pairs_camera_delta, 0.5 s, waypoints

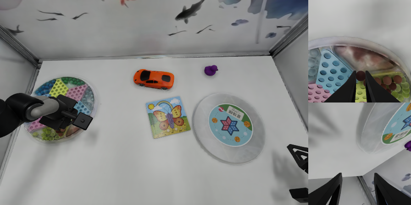R 448 154 448, -9 -36 93, -80 -53 -28, 44. L -295 62 514, -2 40 92, -37 85 -38, 12. Camera 551, 1 -39 -92

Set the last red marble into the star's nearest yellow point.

R: position x=+0 y=+0 z=+0 rotation rx=+0.0 ry=+0.0 rz=+0.0 grip=+1 | L: position x=-38 y=+2 z=-8 rotation rx=+0.2 ry=-1.4 rz=-3.6 grip=-3
